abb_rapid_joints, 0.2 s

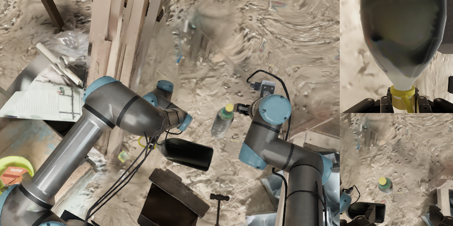R joints 94 -69 104 -143 -87 169, 638 -80 565, 30 7 -95, 26 -97 1, 87. L joints 81 -6 70 -110 -104 256, 493 255 54, -70 -12 -70, -69 -12 71, 33. Camera 156 -6 1675, 30 15 -94, 45 -89 0
T_ROB_R: MoveAbsJ [93.6,-68.9,104.3,-142.9,-86.5,169.4], vmax, fine, tool0;
T_ROB_R: g_MoveTo 87.1;
T_ROB_L: MoveAbsJ [80.5,-6.3,69.9,-110.0,-103.7,255.8], vmax, fine, tool0;
T_ROB_L: g_MoveTo 33.2;

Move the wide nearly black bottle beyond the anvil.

T_ROB_R: g_MoveTo 87.6;
T_ROB_L: MoveAbsJ [80.6,-6.7,70.1,-110.0,-103.7,255.9], vmax, fine, tool0;
T_ROB_L: g_MoveTo 0.4;
